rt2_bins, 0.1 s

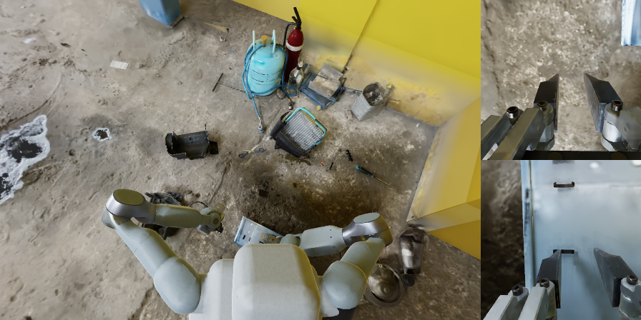R 208 -53 67, 14 34 -93, 92 -39 0, 32. L 258 198 173, 0 1 -100, -44 -90 -1, 23. Camera 53 53 1548, 40 2 -92, 2 -100 -1

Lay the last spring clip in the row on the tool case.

0 139 124 129 126 130 132 191 128 128 128 128 128 128 198
